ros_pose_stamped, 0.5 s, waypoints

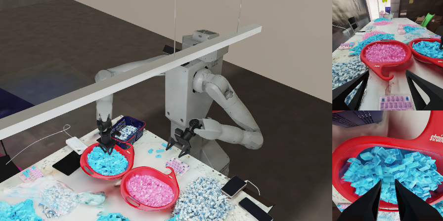R 642 -90 112, 1 0 -100, -8 100 -1, 32. L 442 254 188, 93 1 -36, 0 -100 -3, 89. Base. Head 0 55. Camera 1411 1083 1344, -61 -56 -56, -67 74 0
right_pose: {position: {x: 0.6420, y: -0.0900, z: 0.1118}, orientation: {x: -0.041, y: 0.999, z: -0.002, w: 0.004}}
right_gripper: {position: 0.0316}
left_pose: {position: {x: 0.4424, y: 0.2537, z: 0.1880}, orientation: {x: -0.824, y: 0.006, z: -0.566, w: 0.013}}
left_gripper: {position: 0.0887}
base: {forward: 0.0000, left: 0.0000, turn_left: 0.000}
head: {pan: 0.000, tilt: 0.952}

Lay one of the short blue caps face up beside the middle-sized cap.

right_pose: {position: {x: 0.6390, y: -0.0884, z: 0.0973}, orientation: {x: -0.050, y: 0.999, z: 0.001, w: 0.003}}
right_gripper: {position: 0.0314}
left_pose: {position: {x: 0.4424, y: 0.2538, z: 0.1880}, orientation: {x: -0.824, y: 0.006, z: -0.566, w: 0.013}}
base: {forward: -0.0001, left: 0.0000, turn_left: 0.000}
